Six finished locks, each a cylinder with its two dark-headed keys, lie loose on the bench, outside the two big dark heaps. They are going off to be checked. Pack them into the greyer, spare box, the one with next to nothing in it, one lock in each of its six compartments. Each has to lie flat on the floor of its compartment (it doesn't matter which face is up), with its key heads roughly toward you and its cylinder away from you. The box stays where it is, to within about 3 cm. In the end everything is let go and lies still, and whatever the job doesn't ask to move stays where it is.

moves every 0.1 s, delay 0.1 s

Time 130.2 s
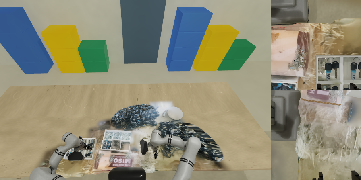C547 R540777334508600501487500599062e584691318 L403775339500599514400500499062e379708284

hold
hold
hold
hold
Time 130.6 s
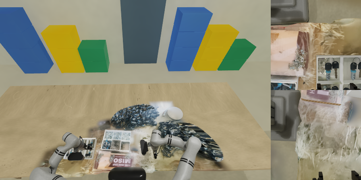C547 R540777334508600501487500599062e584691318 L403775339500599514400500499062e379708284

done
